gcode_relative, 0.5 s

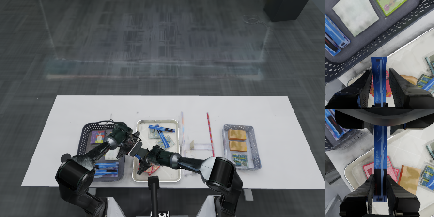R 197 76 101, 21 28 -94, 83 -56 1, 19. L 254 156 105, 1 1 -100, 82 -57 1, 30. Camera -84 -18 1031, 54 0 -84, -1 -100 -1

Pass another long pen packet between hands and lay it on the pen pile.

T1 G91 G1 X-0.7 Y0.6 Z-0.9 A-0.2 B0.1 C0.2 S6.6
T2 G91 G1 X-0.3 Y-0.4 Z-0.9 A0.0 B0.1 C-0.2 S29.8
